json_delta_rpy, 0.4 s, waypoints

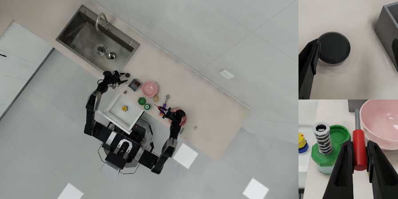R 473 -100 188, 12 96 -26, 99 -13 0, 11. L 572 306 77, 68 -57 -45, -58 -80 13, 64. Camera 422 -28 1478, 5 3 -100, 49 -87 0

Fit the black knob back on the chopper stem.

{"right": {"position": {"x": -0.2, "y": 0.2, "z": -0.2}, "rotation": {"roll": 0.0, "pitch": 0.1, "yaw": 0.0}, "grip": 0.00}, "left": {"position": {"x": 2.5, "y": 19.7, "z": -10.5}, "rotation": {"roll": 6.2, "pitch": -4.7, "yaw": -1.4}}}
